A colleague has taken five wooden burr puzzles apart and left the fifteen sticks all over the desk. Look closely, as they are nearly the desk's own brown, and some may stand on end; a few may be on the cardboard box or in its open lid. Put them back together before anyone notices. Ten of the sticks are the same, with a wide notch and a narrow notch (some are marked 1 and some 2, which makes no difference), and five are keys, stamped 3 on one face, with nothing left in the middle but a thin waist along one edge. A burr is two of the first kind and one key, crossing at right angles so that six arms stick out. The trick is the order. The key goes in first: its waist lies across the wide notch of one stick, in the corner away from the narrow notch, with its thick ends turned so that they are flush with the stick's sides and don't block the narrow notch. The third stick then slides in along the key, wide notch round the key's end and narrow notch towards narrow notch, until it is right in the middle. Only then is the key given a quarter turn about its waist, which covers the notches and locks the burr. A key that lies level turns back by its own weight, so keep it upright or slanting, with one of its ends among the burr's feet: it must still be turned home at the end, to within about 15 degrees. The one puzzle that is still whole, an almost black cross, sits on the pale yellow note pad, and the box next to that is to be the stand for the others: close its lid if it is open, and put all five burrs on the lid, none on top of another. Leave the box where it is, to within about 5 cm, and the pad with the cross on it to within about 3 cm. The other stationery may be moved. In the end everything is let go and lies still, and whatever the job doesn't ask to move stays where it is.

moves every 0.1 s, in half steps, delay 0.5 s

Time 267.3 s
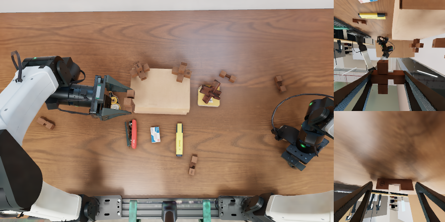C576 R617672256532586460577502564088 L478625294596526495505501600061

R499500502502500501460
R499500502502500501460
R499500502502502501460
R499500502500502500460
R499490502
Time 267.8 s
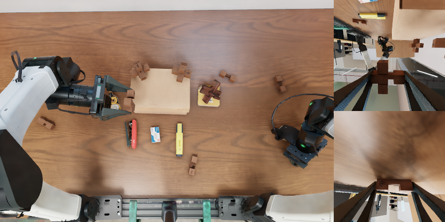C576 R617672256532586460576502565061 L478625294596526495505501600061

R499480502
R501460503
R505438508
R513432529519512488490
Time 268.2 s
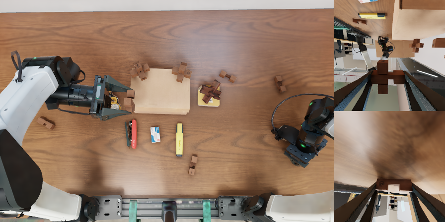C576 R617672256532586460576502565061 L478625294596526495505501600061

R521434547533520480490
R518450551538528479490
R515460549539532482490
R516468551542534481490
R518470555545534480490
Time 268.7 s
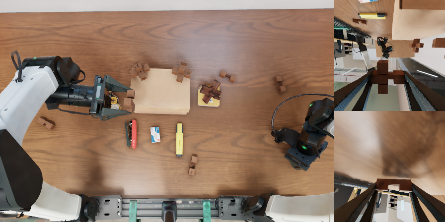C576 R615668254530586458576505564061 L478625294596526495505501600061

R520472559547536479490
R517472557547536479490
R515474556548538482490
R513476552547538484490
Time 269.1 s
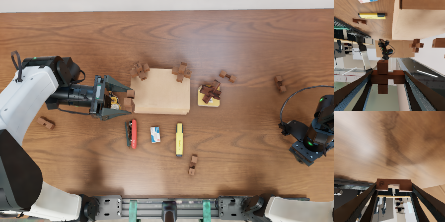C576 R616664259531589467584491554061 L478625294596526495505501600061

R508480549547538488490
R505484545546538490490
R503486542545538492490
R503488542545536495490
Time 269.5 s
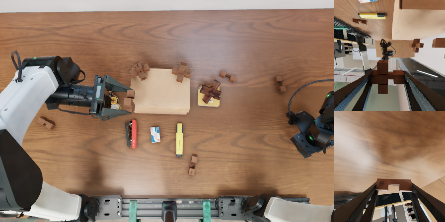C576 R619663267536591481589472535061 L478625294596526495505501600061

R503486542547536496490
R502484543547536496490
R500484542548536498490
R502484543548536498490
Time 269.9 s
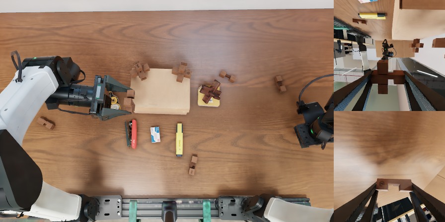C576 R622662274540592494591461512061 L478625294596526495505501600061

R499484544548534501490
R499484544550532502490
R497482545549532504490
R496482542550530507490
